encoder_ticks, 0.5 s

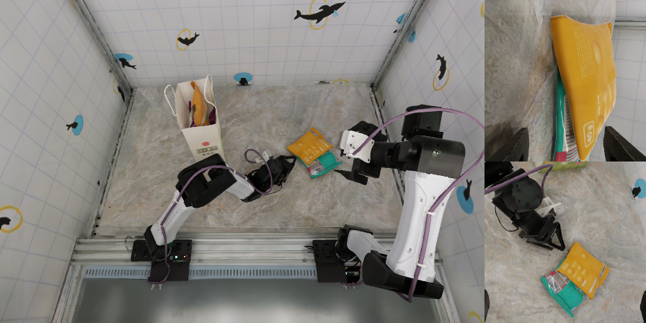R joints -13 60 91 -94 -39 -87, 182 -237 349, 49 53 -69, 87 -26 42, 96. L joints -60 131 63 46 -12 -94, 326 -155 34, 66 -66 -37, 25 -27 93, 48. Camera -174 0 943, 49 3 -87, 1 -100 -3
1897,2736,3083,979,1600,1059,96,1365,3542,2763,2570,1906,977,48

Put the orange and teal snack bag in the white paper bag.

1897,2736,3083,979,1600,1059,96,1361,3548,2764,2613,1930,983,48
